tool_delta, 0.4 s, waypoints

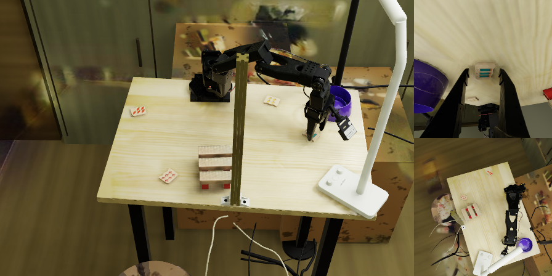R 254 971 913, 9 100 -4, -69 3 -72, 38. Camera 991, 0 74 67, 100 1 0

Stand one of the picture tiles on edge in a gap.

R500505507500499500496
